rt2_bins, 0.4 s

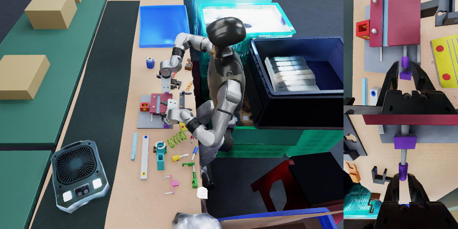R 240 -187 32, -2 -25 -97, 100 -7 0, 15. L 250 57 37, 20 -51 -84, -96 5 -26, 25. Camera 260 737 948, -3 -61 -79, -100 5 0

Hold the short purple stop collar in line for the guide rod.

0 128 128 128 128 128 128 255 125 137 143 128 128 128 176
